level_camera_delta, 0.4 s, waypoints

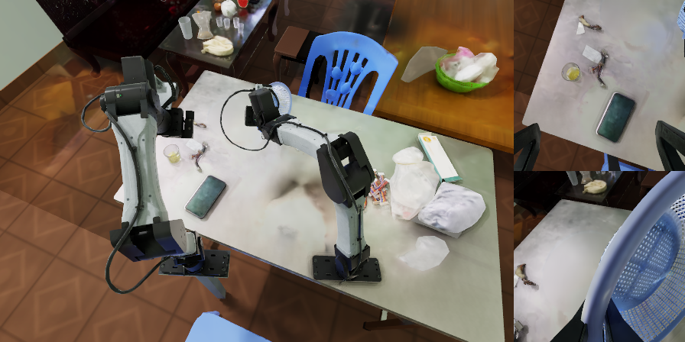R -3 727 678, -22 55 81, 97 20 13, 10. L -222 566 466, 0 88 48, 100 2 -4, 98. Camera 884, 0 86 51, 100 0 0

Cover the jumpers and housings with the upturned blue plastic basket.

R582452518509538576490 L500500500500500500501
